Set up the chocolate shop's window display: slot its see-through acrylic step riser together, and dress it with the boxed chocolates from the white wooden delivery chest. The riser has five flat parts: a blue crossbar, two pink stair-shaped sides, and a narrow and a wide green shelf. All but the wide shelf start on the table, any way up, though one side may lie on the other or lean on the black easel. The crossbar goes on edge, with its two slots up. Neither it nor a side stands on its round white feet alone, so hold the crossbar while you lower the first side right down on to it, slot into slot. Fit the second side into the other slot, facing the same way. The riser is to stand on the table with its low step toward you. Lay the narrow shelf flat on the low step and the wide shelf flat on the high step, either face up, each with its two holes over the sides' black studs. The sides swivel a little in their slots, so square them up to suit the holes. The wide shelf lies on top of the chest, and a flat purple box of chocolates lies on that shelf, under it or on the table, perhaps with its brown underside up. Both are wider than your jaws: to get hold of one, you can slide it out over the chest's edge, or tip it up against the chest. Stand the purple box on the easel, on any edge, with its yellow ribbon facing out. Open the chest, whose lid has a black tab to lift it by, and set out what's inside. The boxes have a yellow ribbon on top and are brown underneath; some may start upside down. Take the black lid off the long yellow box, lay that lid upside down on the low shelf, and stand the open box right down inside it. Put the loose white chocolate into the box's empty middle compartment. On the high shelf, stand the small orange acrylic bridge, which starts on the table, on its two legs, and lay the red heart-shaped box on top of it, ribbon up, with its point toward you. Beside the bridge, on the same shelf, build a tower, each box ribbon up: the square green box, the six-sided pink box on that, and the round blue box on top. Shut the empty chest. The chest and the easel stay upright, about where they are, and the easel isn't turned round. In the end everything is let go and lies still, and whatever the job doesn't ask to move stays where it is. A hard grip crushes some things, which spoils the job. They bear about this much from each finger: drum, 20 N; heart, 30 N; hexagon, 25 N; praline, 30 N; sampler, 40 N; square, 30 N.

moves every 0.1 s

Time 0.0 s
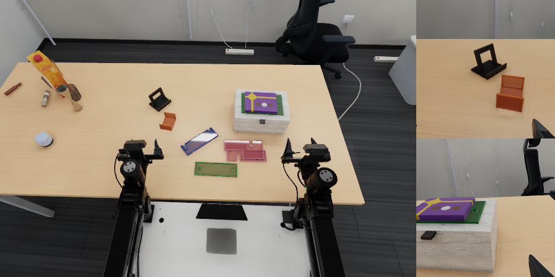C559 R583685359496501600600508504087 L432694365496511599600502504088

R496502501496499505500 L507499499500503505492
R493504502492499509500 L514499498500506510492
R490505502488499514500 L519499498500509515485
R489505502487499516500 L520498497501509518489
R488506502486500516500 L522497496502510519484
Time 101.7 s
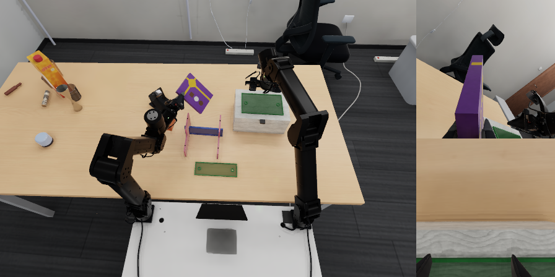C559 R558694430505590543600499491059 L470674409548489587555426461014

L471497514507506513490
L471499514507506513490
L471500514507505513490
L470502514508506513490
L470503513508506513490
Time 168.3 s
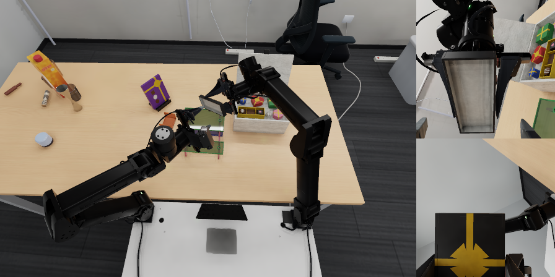C559 R496657380407520469531590468050 L495652364565505576529591470070

hold
hold
hold
L505500507
L510499514
L515498519499500499500
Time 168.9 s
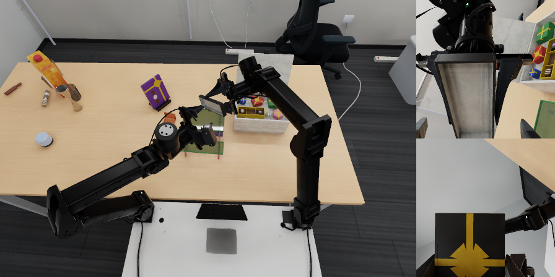C559 R496657380407520469530590468050 L496653367565506576528591469070

L516497521
L514497518
L511497514
L507497508
L504497505
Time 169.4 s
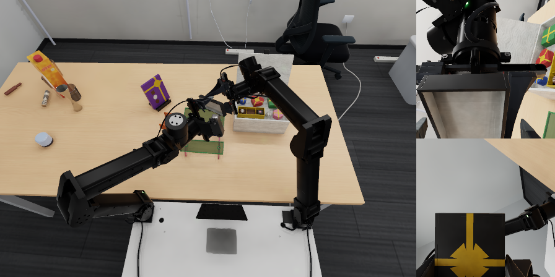C559 R496657380407520469530590468050 L503652375564506576529591469070

L502498502499500498493
L501499501499500498493
L500499500500500499486
L500499500500500499486
L500500500500500499486
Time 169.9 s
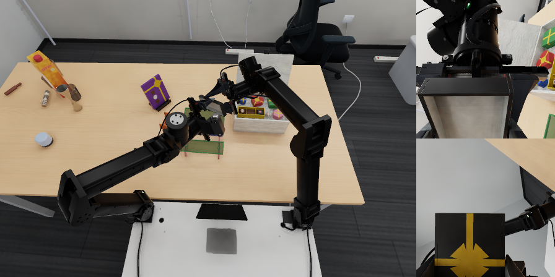C559 R496657380407520468530590469050 L503652375565506576530590468052

L500500500500499499486
L499499500500499499486
L499499500500499499493
L500499500500499499493
L500499500500499499493
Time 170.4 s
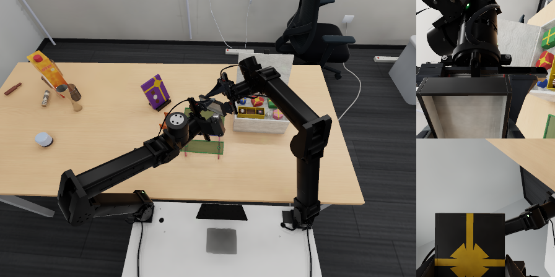C559 R496657380407520468530590469050 L503652375565506576529590468050

hold
R500501501500500499516
R500501501500500499516
R500501501500500499511
R500503501 L500503500
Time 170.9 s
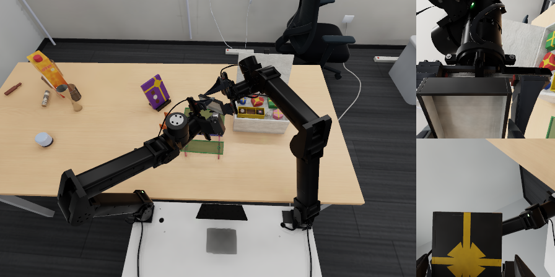C559 R496656380407520468530590469065 L503651375564504577532589469050

R500502501 L500503499
L500503500
L500503500
hold
hold
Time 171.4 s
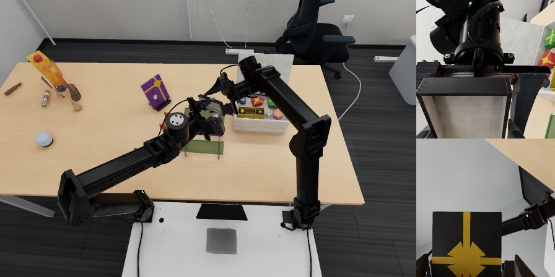C559 R496657380407521468531590469065 L503652375564505577531590469050

R504500502
R509499503
R521497506501500500500
R530495509 L500501499499500501490
R530500509507499500500 L499508499495500504490
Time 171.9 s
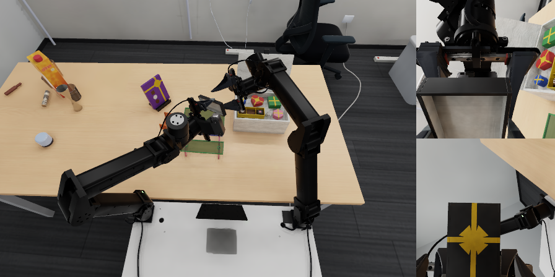C559 R504656384407523470532591472065 L503653375564507577529590467050

R525505506511498499500 L498513499491499507490
R518510504517497498500 L497519498487498510490
R516514506520497497500 L496523498485496512490
R516516508522497496500 L495528498483496513490
R516517509522496495500 L494530498482496513490
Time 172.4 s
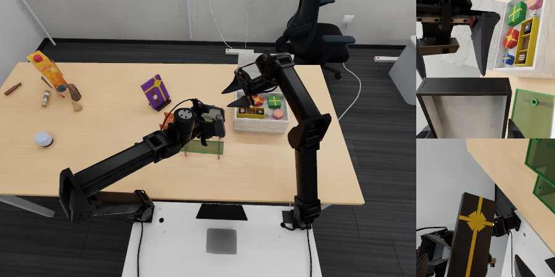C559 R513661388410535475537593499065 L502662374558534574514585450050

R516517509522496495500 L494529497482496513490
R515517508521495495500 L494529497482495514490
R516516509522494495500 L494528497482495514490
R516513509522493495500 L494528496483496514490
R516514509521493494500 L493528496483496514490
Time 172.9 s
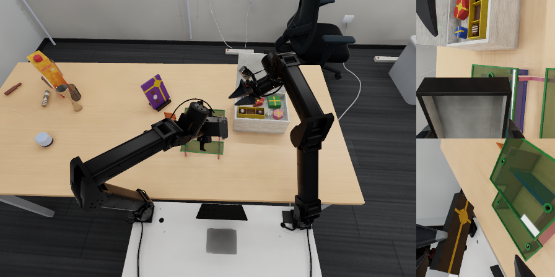C559 R521669392416551482544584533065 L500675373544564563500570429050

R516515508520492493500 L493528496483495514490
R516517509520492493496 L492528496483495514490
R516517509519491493500 L491528496483495514490
R517516510519490492500 L491527495483496514490
R517515509520490492500 L492527494482496514490
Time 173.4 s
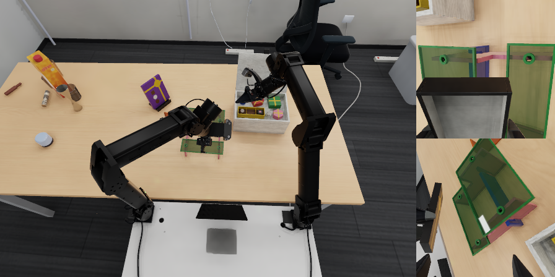C559 R528676396425565489546563562061 L497688372523586545491548413050

R517517509518489491500 L492526494482496514490
R516515510518489491500 L492527493482496514490
R516514509518488492500 L492526493482496514490
R517516509517487491500 L492526492482496514490
R517515510516487490500 L491525492482496514490
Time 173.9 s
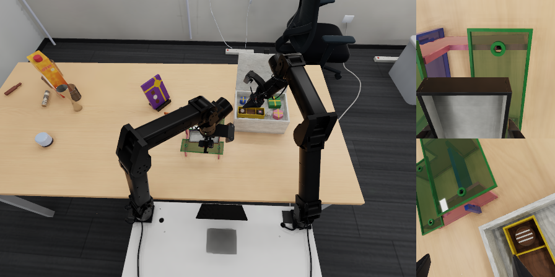C559 R536684400437577496539537584061 L496700370501598521488521403050

R517514510516486490500 L490525491482496514490
R517516510515486490500 L491521492484497513490
R517516510513486490500 L492516492487498511490
R510512506508490493500 L494508494492498507490
R509510504507491494500 L495502495496499504490
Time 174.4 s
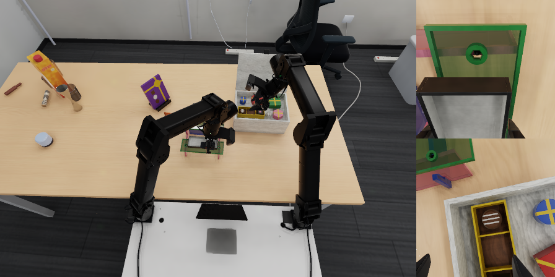C559 R543690404449586500525515596061 L494708369486599503490502401050

R509508504507492495500 L496499496
R509509505506492494500 L496499497
R508506504505494495500 L497499497
R506505502504495496500 L497499497
R506506502503495496500 L497500497
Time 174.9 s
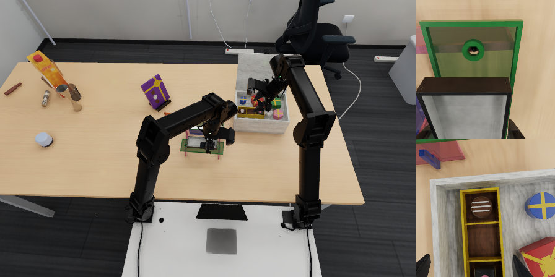C559 R546693406456590502515505599061 L493708368485599502490501400050

R506505503504495496500 L498500498
R506505503503495496500
R505505502502496497500
R503503500
R502502499
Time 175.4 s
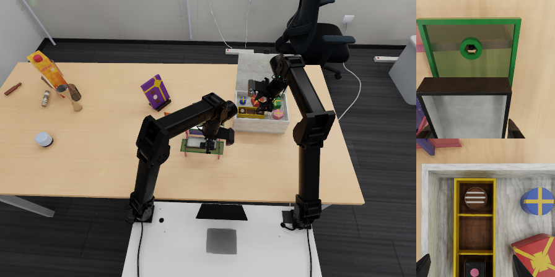C559 R548695407459591504509500600061 L493708368484599502490500400050

hold
hold
hold
hold
hold
hold
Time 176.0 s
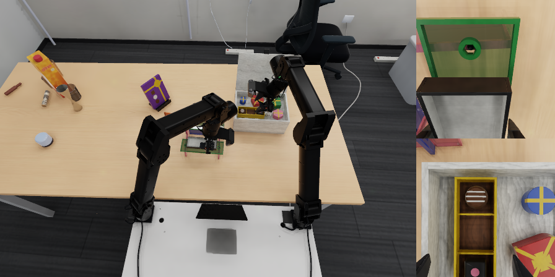C559 R548695407459591503508500600061 L493708368484599501490500400050

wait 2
L500502501
L500505501
L501508502500499500490
L502508502
L501509502
L501509502
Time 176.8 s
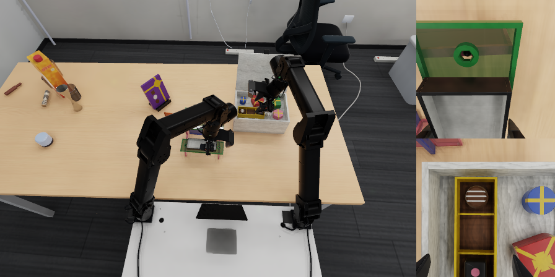C559 R548695407459591503508500600061 L493711368484599501491499400050

L501507502
L501507502
L501508502
L501507502
L500500500
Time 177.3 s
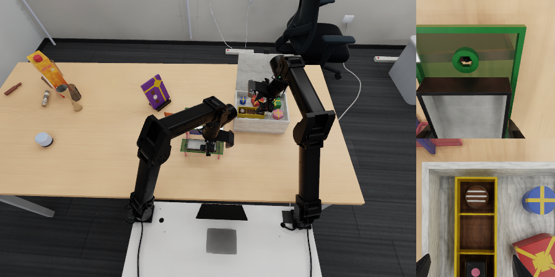C559 R548695407459591503508500600061 L493712368484599501491500400050

hold
hold
hold
R497505501 L500501500500500500514
R494511501 L500501500500500500511
R490517503 L501498500500500500507
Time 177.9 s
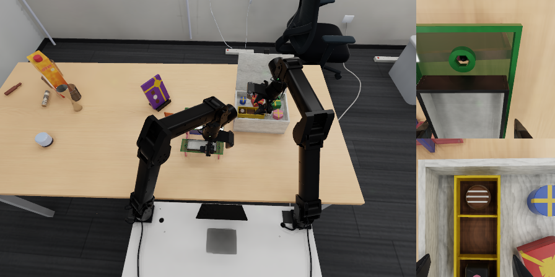C559 R548699406460592501509502600061 L493712367483599501491500400060

R488518504 L501495501
R488514505503500501500 L502480501500499499500
R490511505503501501500 L503467500501498499500
R494504504503501501500 L501475499
R497499503503500500500 L493482497502494497500
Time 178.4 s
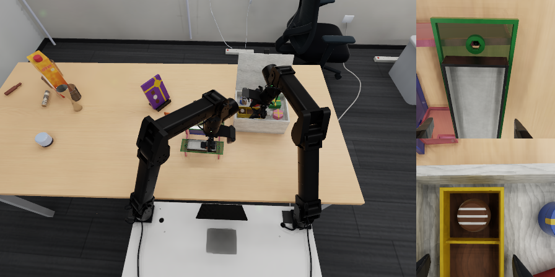C559 R544707407460592502509502600061 L493704368485599502493501400060

R498496503 L486482498504490493500
R498496502 L482481499506486489500
R498496502 L480486501507484488500
R498496502 L480489501508483488500
R499496502 L481489502508483488500
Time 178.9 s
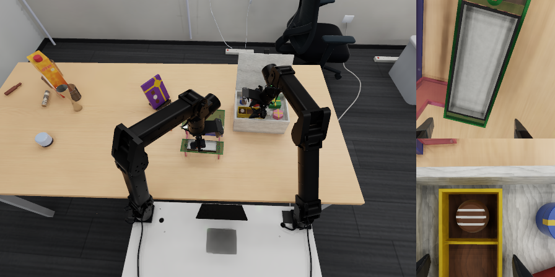C559 R544706407460592503509501600061 L483697367498600509518509402060

R499497501 L481488503508483487500
L481489503508483487500
L481489503509483488500
L481489503509483488500
L481488503508483487500
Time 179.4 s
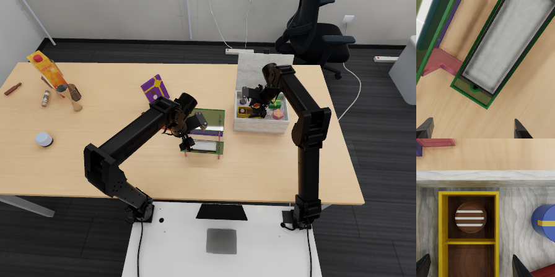C559 R543705408460591504509500600061 L472693366512597522546515412060

L481488504508483487500
L481488504508483487500
L480488504508483488500
L480487503509483488500
L480487503509483488500
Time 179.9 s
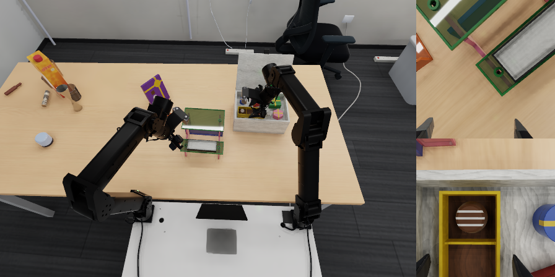C559 R543705408460591504509500600061 L460689366521590538571513431060

L480487504509483487500
L481488505508484488500
L489491504506490492500
L491491504506492493500
L490492504505492493500
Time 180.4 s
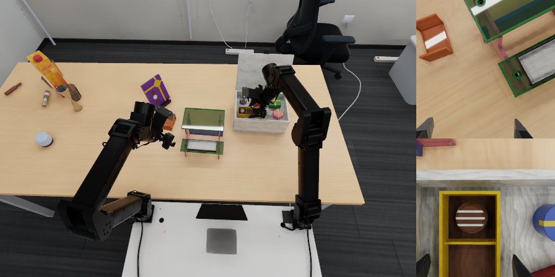C559 R544705408460591504509500600061 L453686366523583550586507449060

L489491504506491493500
L493492504505493494500
L494493504504495495500
L495493504504496496500
L494494504504496496500
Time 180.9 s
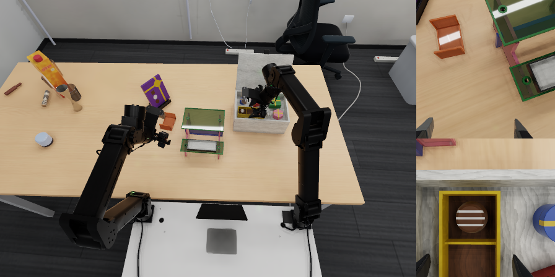C559 R544705408460591504509500600061 L448684366524579556591502459060

L494493504504495496500
L495493504504495496500
L498494504503498497500
L500496504503500498500
L501496504
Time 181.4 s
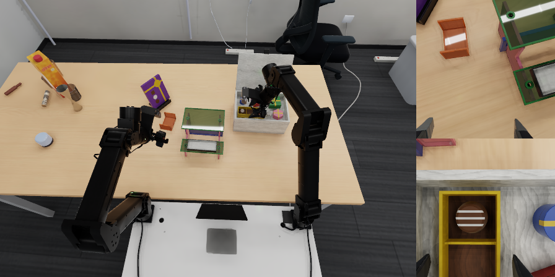C559 R544705408460591504509500600061 L446683366524577559593499463060

L501496504
L501496504
L501496504
L501497503
L501498501
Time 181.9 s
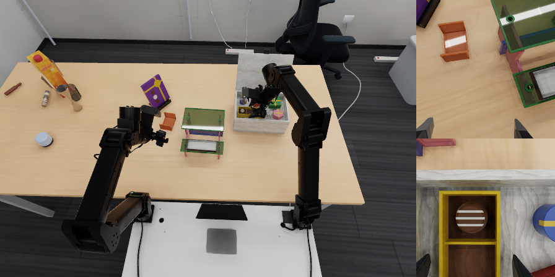C559 R544705408460591504509500600061 L447683367524576560593500463060

L500498501
hold
R500500500500500500492
R500500500500500500492
R500500500500500500484
R500500500500500500484
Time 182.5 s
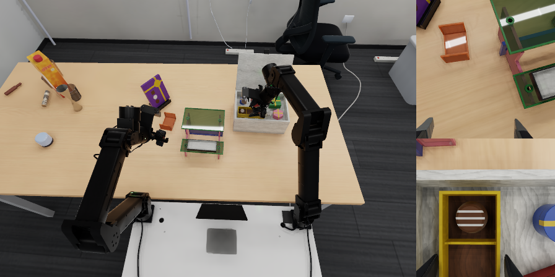C559 R544705408460591504509500600046 L447682367525576561593499463060

R500500500500500500484
R500500500500500500484
R500500500500500500492
R500500500500500500492
R500500500500500500492
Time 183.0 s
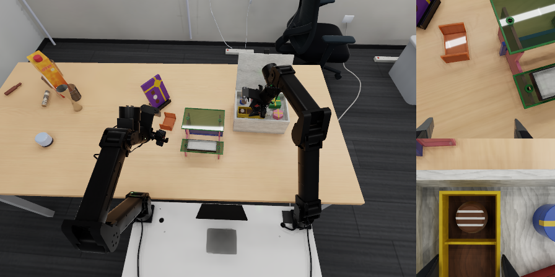C559 R544705408460591504509500600044 L447682367525576561593500463060

hold
R500495500
R500490500
R503475494
R505465487
R511460473500500500490
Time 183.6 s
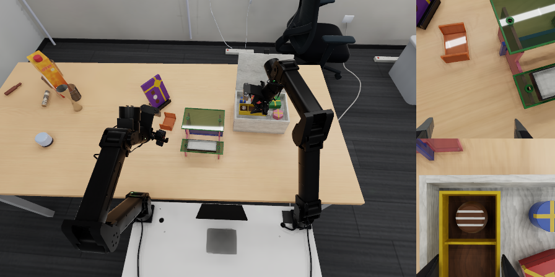C559 R545696405460592504509499600044 L447682367525576561593500463060

R515459464
R508470464502500499490
R498483469
R485495476502500499490
R477500481
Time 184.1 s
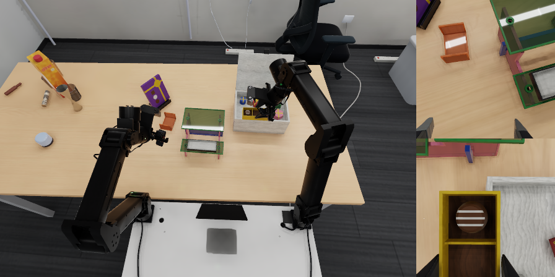C559 R544685389462592506508496600044 L447682367525576561593500463060

R474501483503501500490
R474502484503502500490
R474502485504502499490
R474502486504502499490
R473504487503502500490
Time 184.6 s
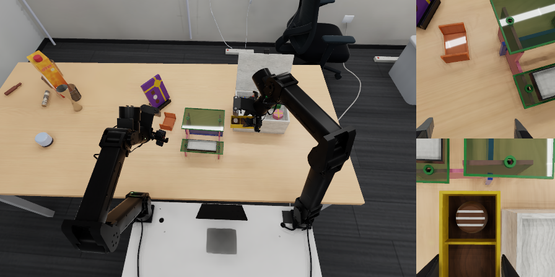C559 R531687380464593511508492599044 L447682367525576561593500463060

R472505489503502500490
R472506490503502500490
R471506491503502500490
R471506491503502500490
R471506491504502500490
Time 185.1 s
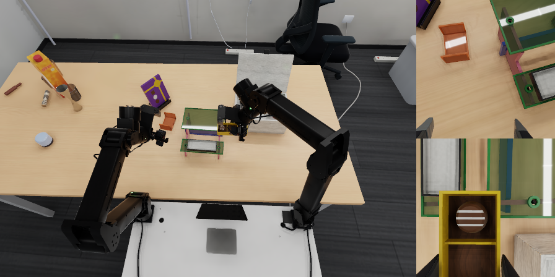C559 R519690375465593514508488599044 L447682367525576561593500463060

R471507490503502500490
R471507491503502500490
R470509493503502500490
R470513495503502499490
R470514497502502499490
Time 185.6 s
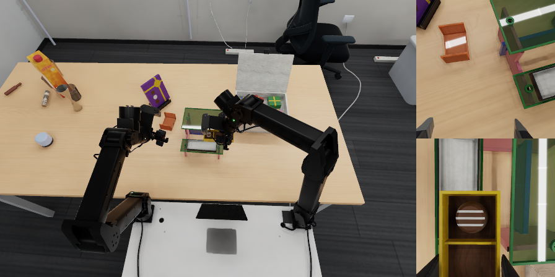C559 R504695369467593518508483598044 L447682367525576561593500463060

R472513499502502500490
R480507501
R483505502502501501490
R483504503503501500490
R482506501
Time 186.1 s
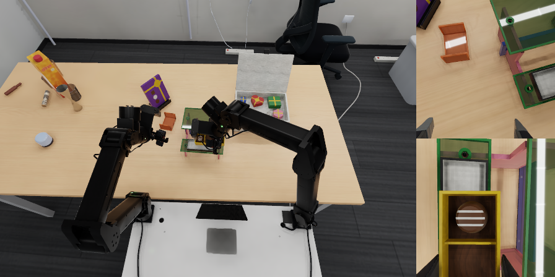C559 R496699367468593520508481598044 L447682367525576561593500463060

R485505501
R490502503
R491501503
R491502503
R490503502
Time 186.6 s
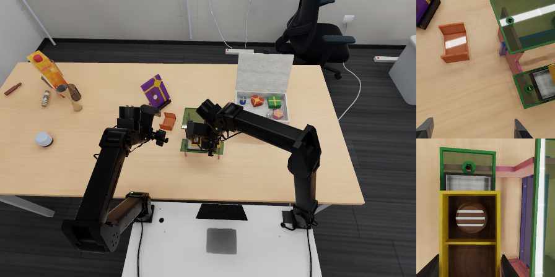C559 R492701367469593520508481598044 L447682367525576561593500463060

R490503502
R490503502502501501490
R491502502
R494501503
R497501503
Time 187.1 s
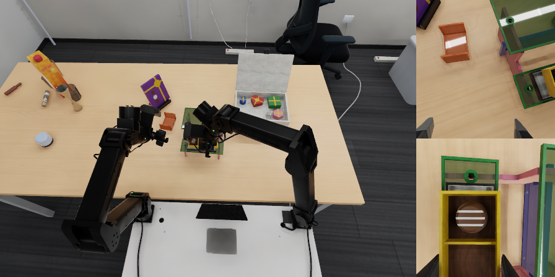C559 R490702366468592521508480598044 L447682367525576561593500463060

R497500503
R497500503
R498500502
R498499501
R499499501
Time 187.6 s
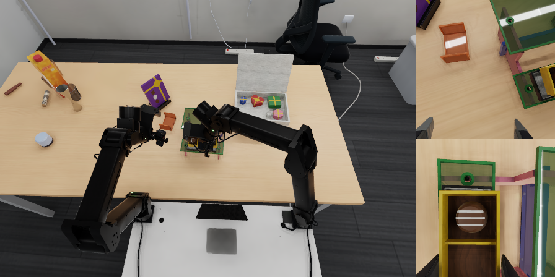C559 R489701367468592522509479597044 L447682367525576561593500463060

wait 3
R500500499
hold
R500502499
R500505499
R500507500
R500507500
R498506500
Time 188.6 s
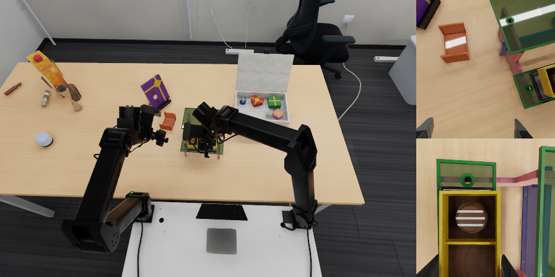C559 R489703367468592523509479597044 L447682367525576561593500463060

R498506499
R496504499
R495502499
R496501500500500501490
R499501500501500502490
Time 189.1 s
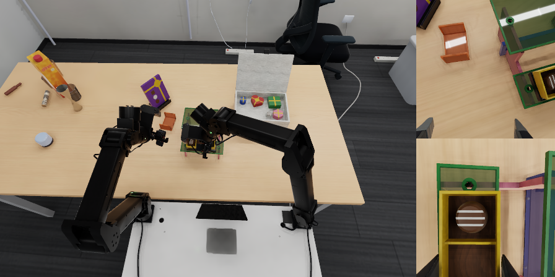C559 R487705367468592523509479597044 L447682367525576561593500463060

R500501500501499504490
R501501500500499505490
R500499499500499505490
R500499498500499505490
R500498496500499503490
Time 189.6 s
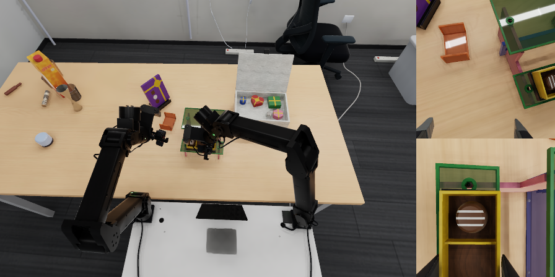C559 R487706367463590523510479597044 L447682367525576561593500463060

R500498495
R500498494
R499498493
R499498496498499502490
R500499498497499502490
